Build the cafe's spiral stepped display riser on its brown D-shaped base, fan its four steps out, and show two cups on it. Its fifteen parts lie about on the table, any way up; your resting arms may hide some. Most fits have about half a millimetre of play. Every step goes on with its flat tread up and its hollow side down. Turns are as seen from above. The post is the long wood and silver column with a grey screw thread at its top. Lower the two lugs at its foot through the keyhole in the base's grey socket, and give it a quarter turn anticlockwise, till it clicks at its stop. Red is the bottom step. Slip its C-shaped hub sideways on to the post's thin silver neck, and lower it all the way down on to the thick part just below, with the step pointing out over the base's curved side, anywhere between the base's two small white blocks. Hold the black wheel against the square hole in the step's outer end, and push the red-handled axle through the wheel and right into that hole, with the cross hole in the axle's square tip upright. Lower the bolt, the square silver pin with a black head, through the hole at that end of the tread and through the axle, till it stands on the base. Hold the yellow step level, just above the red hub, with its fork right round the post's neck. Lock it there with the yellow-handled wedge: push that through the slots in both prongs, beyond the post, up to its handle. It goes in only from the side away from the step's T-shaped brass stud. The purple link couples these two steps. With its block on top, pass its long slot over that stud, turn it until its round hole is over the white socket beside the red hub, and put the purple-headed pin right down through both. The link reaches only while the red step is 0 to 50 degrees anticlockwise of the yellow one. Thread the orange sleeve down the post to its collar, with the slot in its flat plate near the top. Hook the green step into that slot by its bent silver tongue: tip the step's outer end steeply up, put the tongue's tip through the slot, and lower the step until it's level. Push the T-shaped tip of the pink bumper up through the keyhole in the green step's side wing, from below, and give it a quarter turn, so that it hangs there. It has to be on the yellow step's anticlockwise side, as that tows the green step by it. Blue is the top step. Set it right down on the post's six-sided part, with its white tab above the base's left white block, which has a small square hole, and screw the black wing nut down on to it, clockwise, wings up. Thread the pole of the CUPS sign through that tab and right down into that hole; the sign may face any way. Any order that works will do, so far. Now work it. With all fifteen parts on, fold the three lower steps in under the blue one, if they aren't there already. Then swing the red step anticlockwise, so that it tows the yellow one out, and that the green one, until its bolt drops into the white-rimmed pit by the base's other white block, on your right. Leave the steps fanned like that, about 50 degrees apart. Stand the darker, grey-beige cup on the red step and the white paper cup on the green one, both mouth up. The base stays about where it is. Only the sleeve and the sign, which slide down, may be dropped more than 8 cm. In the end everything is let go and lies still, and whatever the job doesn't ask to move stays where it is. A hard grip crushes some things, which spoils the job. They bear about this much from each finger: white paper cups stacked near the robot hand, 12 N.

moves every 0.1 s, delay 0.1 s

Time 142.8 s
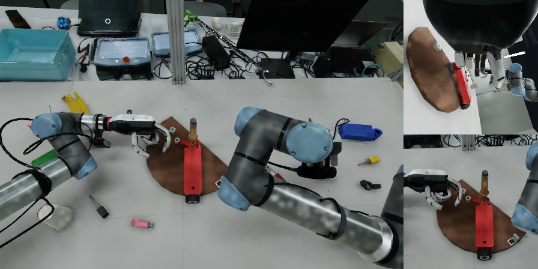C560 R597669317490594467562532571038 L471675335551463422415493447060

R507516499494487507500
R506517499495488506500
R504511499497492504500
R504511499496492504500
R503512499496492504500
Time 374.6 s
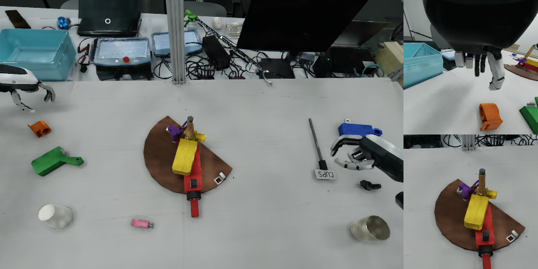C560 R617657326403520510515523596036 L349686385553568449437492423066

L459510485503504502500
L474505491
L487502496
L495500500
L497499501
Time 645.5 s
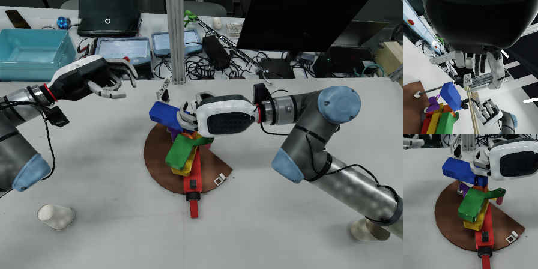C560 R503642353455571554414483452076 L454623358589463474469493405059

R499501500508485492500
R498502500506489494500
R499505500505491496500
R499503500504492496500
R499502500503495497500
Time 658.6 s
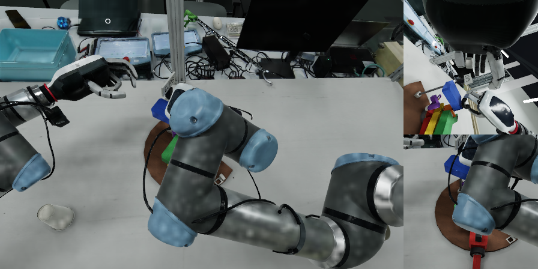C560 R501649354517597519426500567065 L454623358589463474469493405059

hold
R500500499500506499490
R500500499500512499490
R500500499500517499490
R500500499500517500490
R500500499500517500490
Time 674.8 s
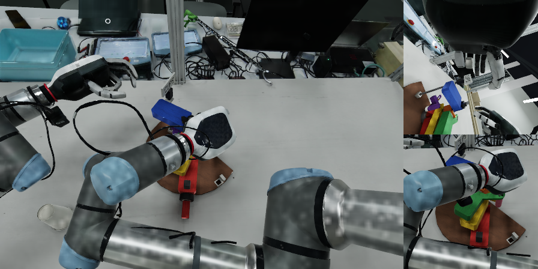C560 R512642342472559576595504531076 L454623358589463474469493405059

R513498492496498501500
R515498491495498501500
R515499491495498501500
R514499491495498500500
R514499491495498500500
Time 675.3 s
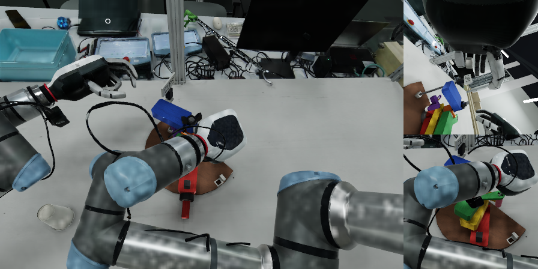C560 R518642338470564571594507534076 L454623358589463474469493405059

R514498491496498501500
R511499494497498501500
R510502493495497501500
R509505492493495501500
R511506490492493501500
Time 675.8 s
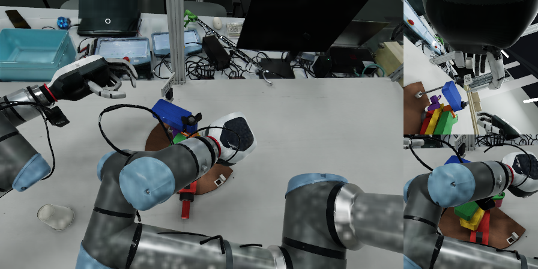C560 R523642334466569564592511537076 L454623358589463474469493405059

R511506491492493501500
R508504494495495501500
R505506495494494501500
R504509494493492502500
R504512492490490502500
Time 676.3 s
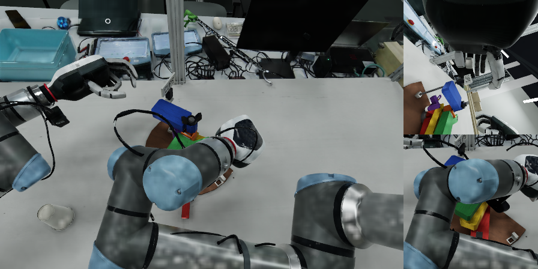C560 R526645330460575553588516545076 L454623358589463474469493405059

R504508495494494502500
R501509497494493501500
R500511497493491501500
R499515495490488502500
R500514496491489502500
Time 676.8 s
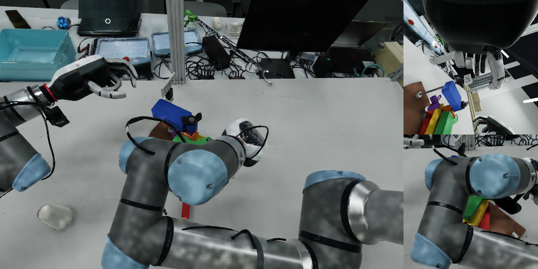C560 R527650328452580537581524554076 L454623358589463474469493405059

R499514496491489502500
R499514496491489502500
R499509498494493501500
R499509498495492501500
R499511498494490501500
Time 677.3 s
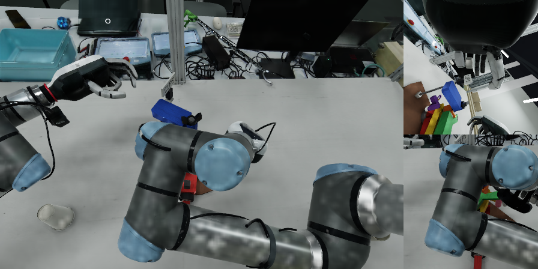C560 R526656325446582518571533562076 L454623358589463474469493405059

R498513497492488502500
R499513497492486502500
R498513496492483502500
R499509498494487502500
R499507499495487501500
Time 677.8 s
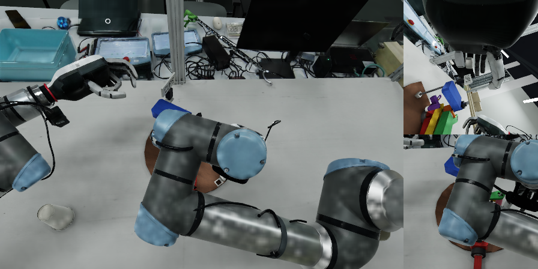C560 R526662324442582497556543571076 L454623358589463474469493405059

R499507499495485501500
R499507499495478501500
R499505499496478502500
R500501500499478502500
R500500501500478502500
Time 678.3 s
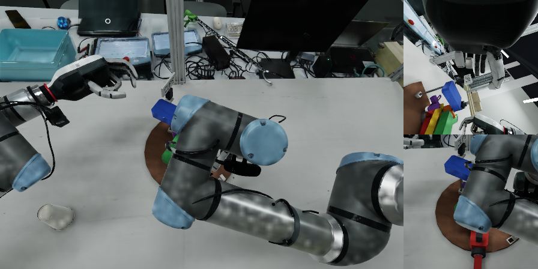C560 R525666323445580475534549580076 L454623358589463474469493405059

R500497502501478502500
R500496502501478502500
R500496502501478502500
R500496502502477502500
R500496502502477502500
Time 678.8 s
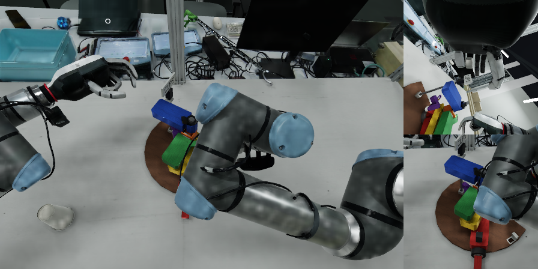C560 R525665323455579458503549587076 L454623358589463474469493405059

R500495502502478502500
R500495503502478502500
R500494503503478502500
R501492504505478501500
R501491504506479501500
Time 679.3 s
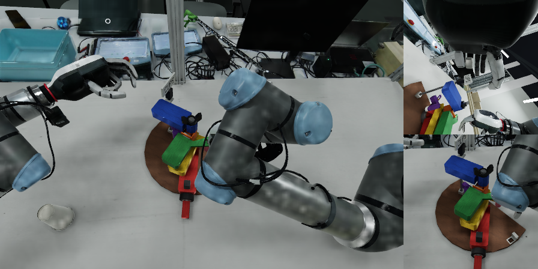C560 R525663323470579447471545584076 L454623358589463474469493405059

R500490505507479501500
R500489505508479502500
R500487507509480501500
R501486507510480501500
R500486508511481501500
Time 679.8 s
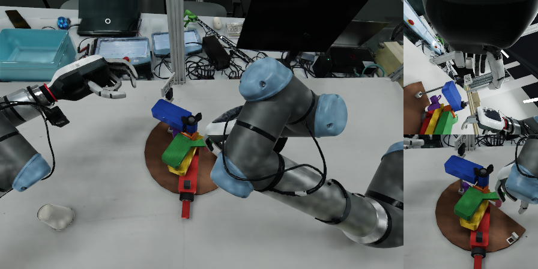C560 R525659325486585449444535575076 L454623358589463474469493405059

R500485508512481502500
R500484508513481502500
R501483508513481502500
R501484508513481502500
R500484508512482502500
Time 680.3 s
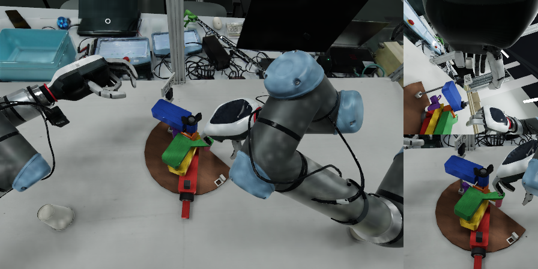C560 R525653328497593464423521560076 L454623358589463474469493405059

R500484508513482502500
R500483508513482501500
R501484508513481501500
R500484508512481501500
R500484508513481502500
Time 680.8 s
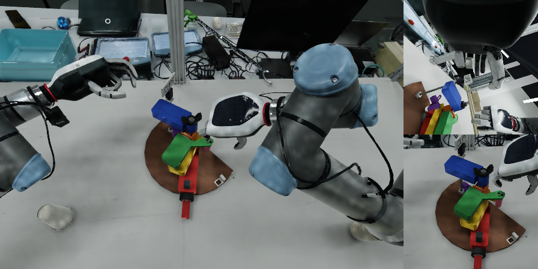C560 R525647332503598482408510539076 L454623358589463474469493405059

R499484509513482502500
R497486510513482502500
R495487511513482502500
R493490511513483502500
R492492512513485502500
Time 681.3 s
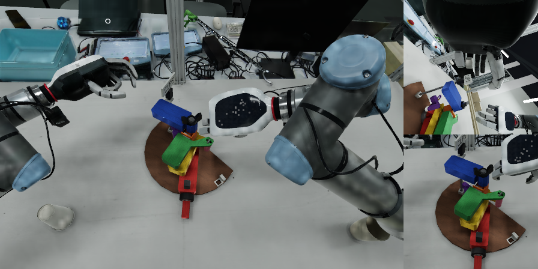C560 R524641335502600503401502512077 L454623358589463474469493405059

R492495510510489501500
R491496510509490501500
R490498510508491501500
R487497512510489502500
R491497509507493502500
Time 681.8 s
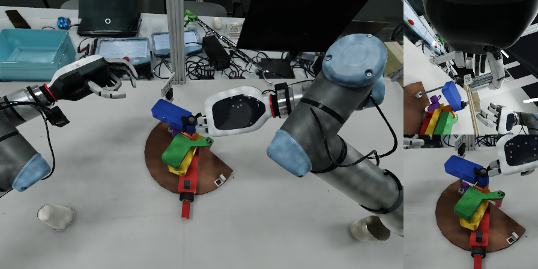C560 R520640340499598518400500494077 L454623358589463474469493405059

R491498508506494502500
R490500508506495501500
R487501511508493501500
R486501510508492501500
R488500507505494502500
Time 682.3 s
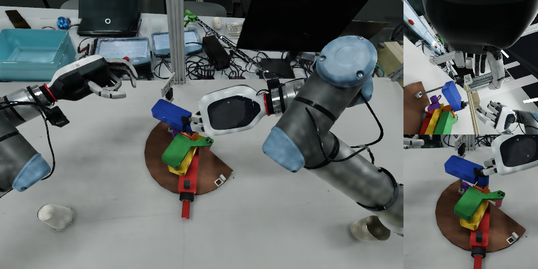C560 R515640344494596529401499484077 L454623358589463474469493405059

R488500507505494502500
R488500508506495502500
R487502509507494501500
R486501508507494501500
R486500508506494502500
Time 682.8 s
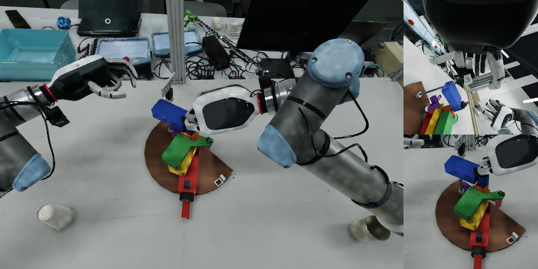C560 R510641348490593536403499475077 L454623358589463474469493405059

R490500505504496501500
R491501504503496501500
R492503503503497501500
R490503504504496501500
R492503504504497501500
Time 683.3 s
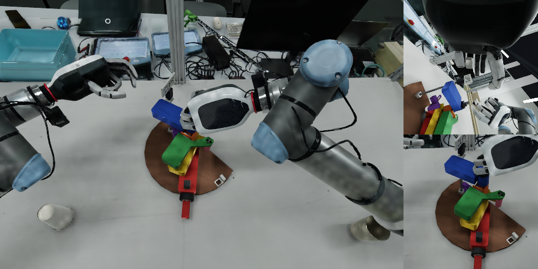C560 R506642350485590541405499469077 L454623358589463474469493405059

R494504504503497501500
R493502503503497501500
R494503503503497501500
R495503503503498500500
R494501502502498501500
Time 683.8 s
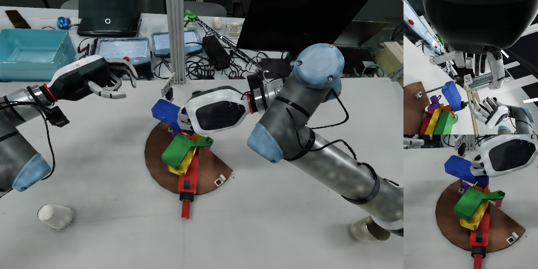C560 R504644352483588545406500465077 L454623358589463474469493405059

R496502502
R496501501501498501490
R497502500501499500490
R498502499501499500495
R499503499
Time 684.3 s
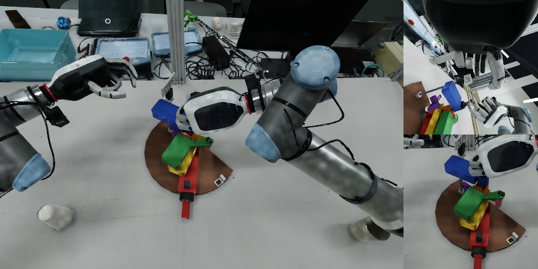C560 R503645353482587546407500463075 L454623358589463474469493405059

R498501500
R499502500
R499502500
R499502500
R499502500
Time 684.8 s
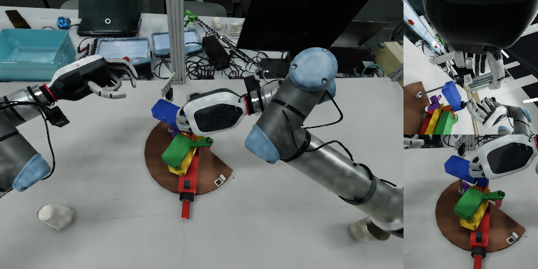C560 R503646353482587546407500463074 L454623358589463474469493405059

R499503500
R499503500
R499503500
R499502500
R499502500
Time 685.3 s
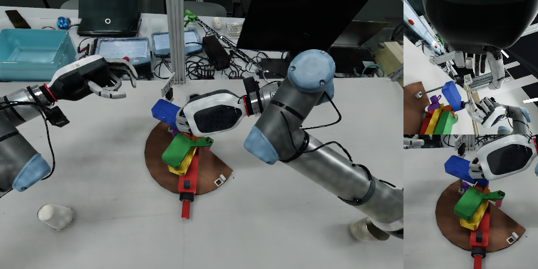C560 R503647353482587546407500463074 L454623358589463474469493405059

hold
hold
hold
hold
R500500499500500500460
R500500499500500500460
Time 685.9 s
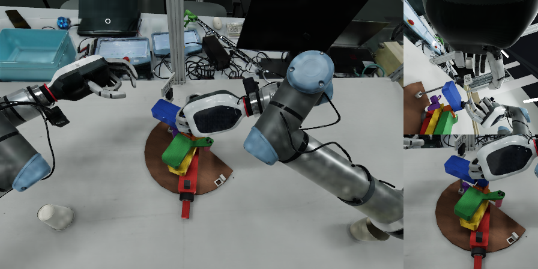C560 R503648353482587547407500463069 L454623358589463474469493405059

R500500500500500500460
R500500500500500500460
R500500500500500500460
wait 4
R500500500500503500490
R500500499500506500490
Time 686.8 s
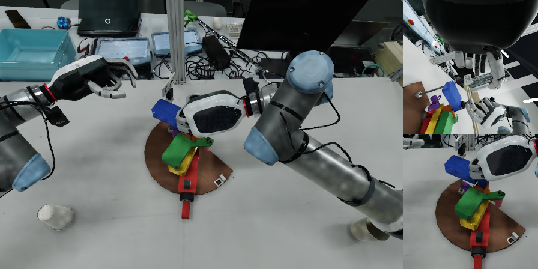C560 R503648353482587547407500463064 L454623358589463474469493405059

R500500499500508500490
R500500499500508500490
R500500500500508500490
R499500499500508500490
R499500499500508500490
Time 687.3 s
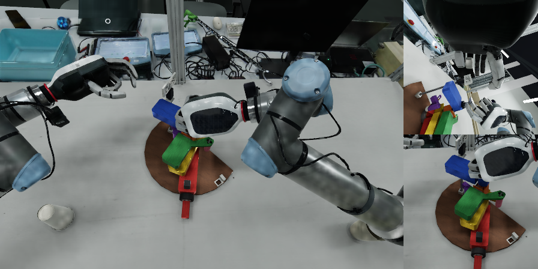C560 R503648353488587548403500475064 L454623358589463474469493405059

R499500499500507500490
R499500499500507500490
R499500499500508500490
R499500499500508500490
R499500499500508500490
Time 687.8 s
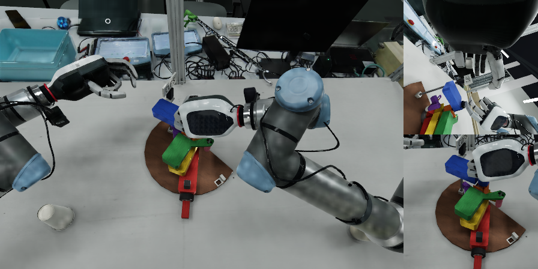C560 R503648353494586550401500487064 L454623358589463474469493405059

R499500499500508500490
R499500499499508500490
R499500499499508500490
R499500499500508500490
R499500499500508500490
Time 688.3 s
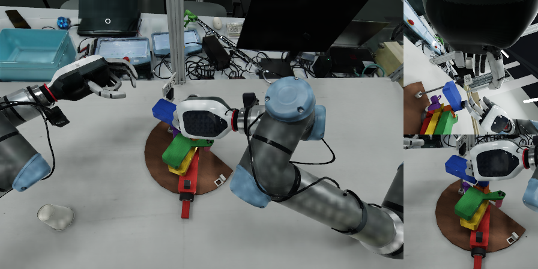C560 R502648352500587550400500499064 L454623358589463474469493405059

R500500500500500500490
R500500500500500500490
R500500501
hold
hold
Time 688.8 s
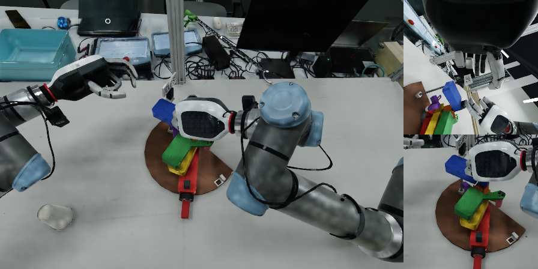C560 R502648352502586550400500503064 L454623358589463474469493405059

hold
hold
R500500501500500500514
R500500501500500500512
R500500501500500500511
hold
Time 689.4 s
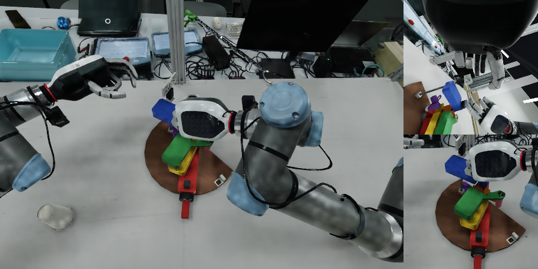C560 R502648352502586550400500503065 L454623358589463474469493405059

hold
hold
R500500500500500500515
R500499500500500500515
R500499500500500500510
R500499500500500500505
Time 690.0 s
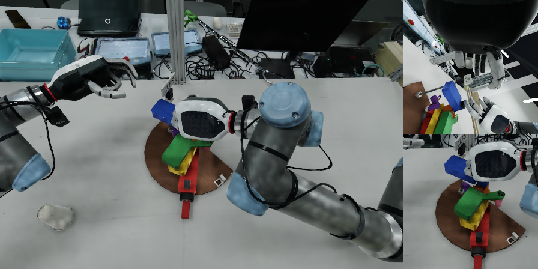C560 R502648352502586550400500503073 L454623358589463474469493405059

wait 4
R500485500
R502471501499501501500
R510460502494505503500
R518462502490510505500
R524464503487512506500
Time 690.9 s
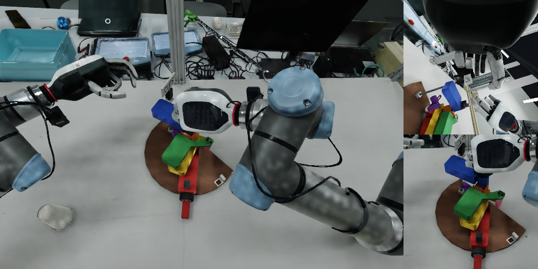C560 R504638353502588547400498507074 L454623358589463474469493405059

R524467503486513507500
R525468504486512507500
R525468502486513507500
R516479502491508504500
R507490501496504502500
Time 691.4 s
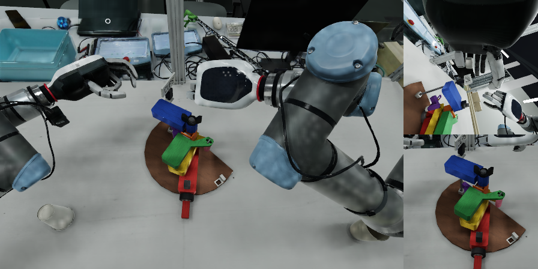C560 R515624354499596527404492527074 L454623358589463474469493405059

hold
hold
hold
R501502500
R503505502498501501500
R507510503496503502500
